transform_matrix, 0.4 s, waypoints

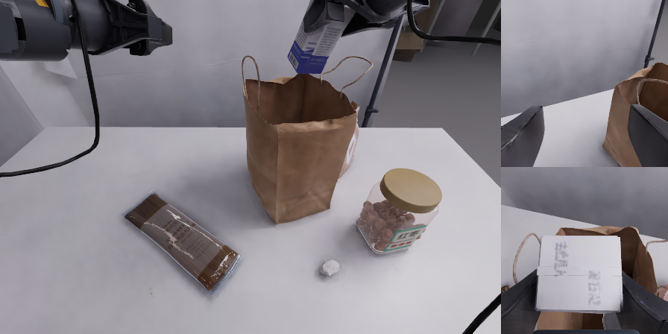R 390 -94 398, 70 42 -57, 37 -91 -20, 50. L 373 157 394, 87 -34 -35, -36 -93 1, 61. Camera 10 0 479, 74 3 -67, 3 -100 -2
right matrix: 0.606 0.372 0.703 0.390 0.071 -0.905 0.419 -0.094 0.793 -0.204 -0.575 0.398; gripper: 0.050
left matrix: 0.329 -0.357 0.874 0.373 -0.118 -0.934 -0.337 0.157 0.937 0.008 -0.349 0.394; gripper: 0.061

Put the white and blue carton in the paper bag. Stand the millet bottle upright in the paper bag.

right matrix: 0.611 0.392 0.688 0.409 0.091 -0.898 0.431 -0.054 0.786 -0.201 -0.584 0.368; gripper: 0.009
left matrix: 0.330 -0.357 0.874 0.374 -0.120 -0.934 -0.337 0.156 0.936 0.006 -0.351 0.394; gripper: 0.062
